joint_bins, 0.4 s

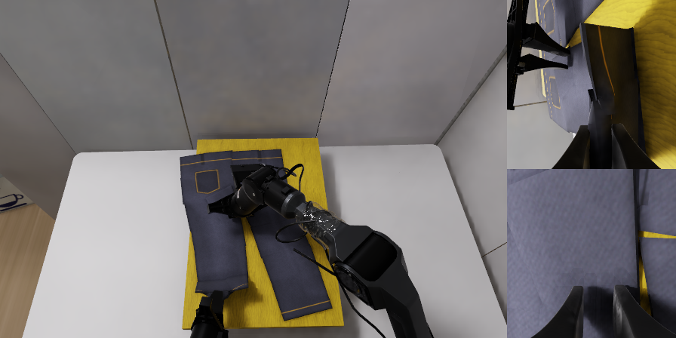R joints 41 129 -106 7 53 25, 380 58 104, 16 31 -94, 24 -93 -27, 16. L joints -102 92 -24 78 68 -65, 156 86 153, 88 -20 -43, -43 2 -90, 11. Camera -12 15 941, 53 -1 -85, -2 -100 0

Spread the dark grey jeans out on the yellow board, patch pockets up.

130 104 154 122 116 133 40 129 119 131 125 114 129 0
